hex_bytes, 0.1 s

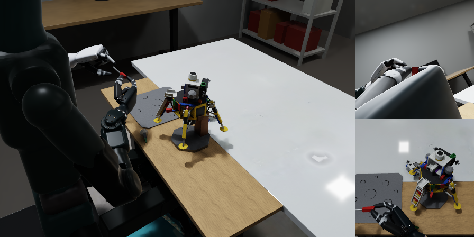R -204 513 993, -15 -57 81, 82 39 43, 11, tips -31 66 212, -23 95 206, -28 67 143, -46 80 131, -69 90 130. L -254 503 1032, 88 32 -36, 42 -88 24, 34, tips 6 67 219, 1 120 214, 16 74 153, 34 84 140, 58 94 142. Camera 747, 0 58 81, 100 1 0

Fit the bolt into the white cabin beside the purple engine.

7E47FF81B8047EE81BFFF8008008008008008008008008008008008008008008008127F77FF80980C7F3920800800800800800800800800800800800800800800800
